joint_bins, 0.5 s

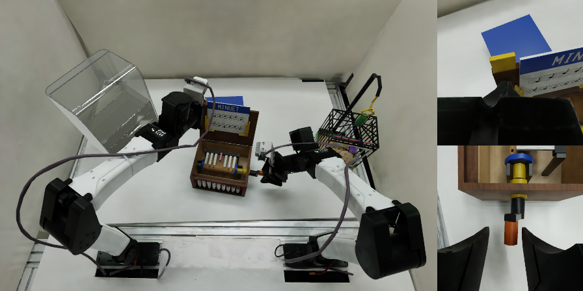R joints 13 79 47 -36 -45 -56, 246 -145 109, 11 74 -66, 98 -17 -2, 41. L joints -33 89 71 -5 -9 -4, 414 69 248, 85 -35 -39, -38 -92 1, 0. Camera -80 2 882, 50 1 -87, 1 -100 -1

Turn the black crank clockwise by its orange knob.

127 128 129 126 127 126 101 100 98 113 92 90 103 43
